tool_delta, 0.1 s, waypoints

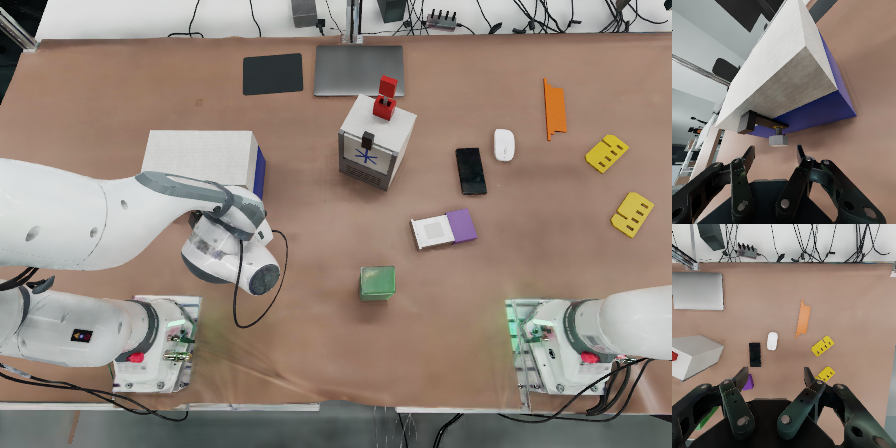R 570 484 587, -1 100 1, 100 1 1, 85. L -354 833 297, -59 57 57, 71 71 3, 66. Camera 933, -2 95 31, 100 2 0

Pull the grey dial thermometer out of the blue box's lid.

L494502521500496500492
